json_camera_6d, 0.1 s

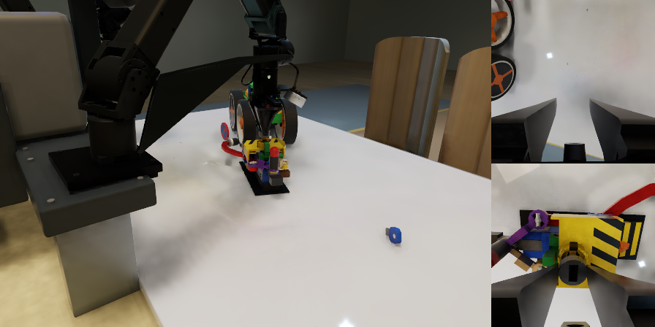R 42 -83 871, -1 92 38, -23 -38 90, 27. L -306 -243 1030, 34 75 57, -84 51 -18, 37. Camera 383, 0 -93 -37
{"right": {"position": [0.042, -0.083, 0.871], "rotation": [-0.972, 0.079, -0.219, -0.233, -0.377, 0.897], "gripper": 0.027}, "left": {"position": [-0.306, -0.243, 1.030], "rotation": [0.426, 0.421, -0.801, -0.840, 0.513, -0.178], "gripper": 0.037}}

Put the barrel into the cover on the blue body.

{"right": {"position": [0.042, -0.080, 0.873], "rotation": [-0.972, 0.078, -0.220, -0.233, -0.376, 0.897], "gripper": 0.015}, "left": {"position": [-0.306, -0.243, 1.030], "rotation": [0.426, 0.421, -0.800, -0.840, 0.513, -0.177], "gripper": 0.036}}
